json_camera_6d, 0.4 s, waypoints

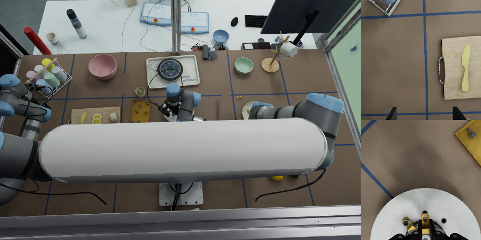R -43 -52 1492, 0 37 93, -75 -62 24, 15. L -820 -33 1323, -3 49 87, 100 1 2, 88. Camera 1438, 1 -37 -93
{"right": {"position": [-0.043, -0.052, 1.492], "rotation": [-0.661, 0.695, -0.282, -0.750, -0.615, 0.243], "gripper": 0.015}, "left": {"position": [-0.820, -0.033, 1.323], "rotation": [0.002, -0.873, 0.488, 1.000, 0.015, 0.022], "gripper": 0.088}}

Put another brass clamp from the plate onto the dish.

{"right": {"position": [-0.044, -0.053, 1.491], "rotation": [-0.661, 0.695, -0.283, -0.751, -0.615, 0.241], "gripper": 0.000}, "left": {"position": [-0.820, -0.033, 1.323], "rotation": [0.002, -0.873, 0.488, 1.000, 0.015, 0.022], "gripper": 0.088}}
